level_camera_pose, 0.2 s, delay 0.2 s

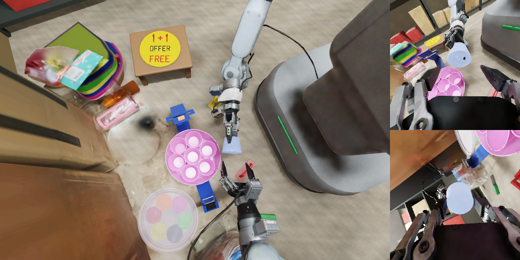R 136 689 98, -5 0 -100, 45 89 -2, 58. L 140 669 27, -10 45 89, 95 31 -5, 91. Camera 937, 0 98 21, 100 0 0
R534672274495500400545589498058 L535667257490545589595531495091

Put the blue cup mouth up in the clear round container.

R534672274494499400546589497043 L535668257490545589595531495092
